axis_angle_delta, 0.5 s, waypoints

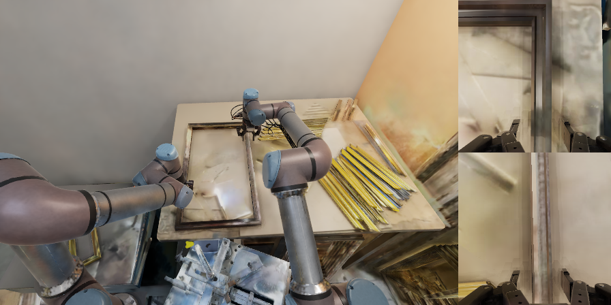R 829 -143 37, 0 0 -100, 2 100 0, 56. L 476 213 33, 0 0 -100, 1 100 0, 56. Camera -64 -16 940, 66 -1 -75, -3 -100 -2

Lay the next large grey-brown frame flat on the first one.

right position: 0.1 0.0 3.3; rotation: 0.08 -0.96 -0.28 0.1; gripper: 5.6
left position: 0.0 0.0 3.2; gripper: 5.6
